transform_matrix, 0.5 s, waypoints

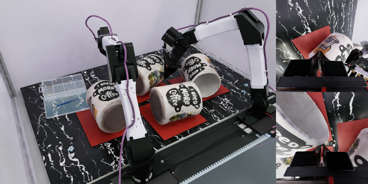R 385 -77 82, 43 19 -88, -25 -91 -31, 0. L 521 72 110, 34 -63 -70, -26 -78 57, 0. Camera -424 576 752, 69 -41 -60, -52 -85 0
right matrix: 0.868 -0.254 0.427 0.385 -0.359 -0.915 0.186 -0.077 0.343 -0.315 -0.885 0.082; gripper: 0.000
left matrix: 0.905 -0.262 0.335 0.521 0.006 -0.779 -0.627 0.072 0.426 0.569 -0.703 0.110; gripper: 0.000

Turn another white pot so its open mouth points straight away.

right matrix: 0.860 -0.236 0.452 0.446 -0.347 -0.920 0.180 -0.089 0.373 -0.312 -0.874 0.100
left matrix: 0.932 -0.241 0.269 0.470 -0.023 -0.784 -0.620 0.090 0.361 0.572 -0.737 0.102
